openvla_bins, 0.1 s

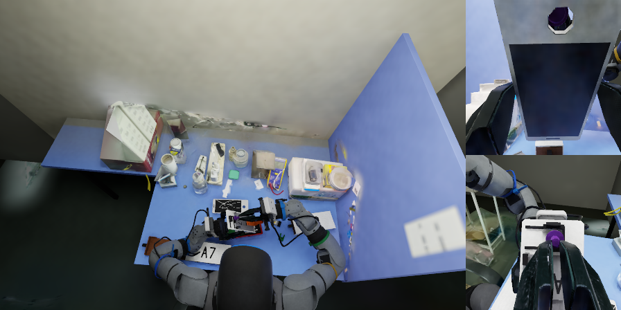R 31 203 768, -99 16 1, -13 -86 49, 6. L 21 235 817, 85 -35 -38, 13 86 -49, 64. Camera 1026, 2 -50 -87

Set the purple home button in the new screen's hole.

127 128 128 128 128 128 3 128 128 128 128 128 128 164
